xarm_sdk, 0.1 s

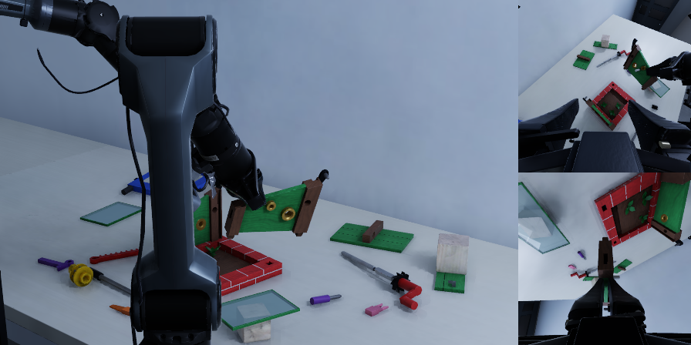R 300 -160 168, 59 -3 -81, 47 83 31, 8. L 358 26 243, 38 -56 -74, -83 -55 0, 87. Camera -577 -894 577, 73 61 -31, 64 -77 0
right.set_servo_cartesian([300.1, -159.7, 167.6, 159.2, 30.4, 139.8])
right.set_gripper_position(67)
left.set_servo_cartesian([357.6, 25.5, 242.5, 180.0, -42.6, -56.3])
left.set_gripper_position(741)

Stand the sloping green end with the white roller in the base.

right.set_servo_cartesian([303.6, -114.0, 132.4, 174.5, 40.0, 163.1])
right.set_gripper_position(0)
left.set_gripper_position(740)
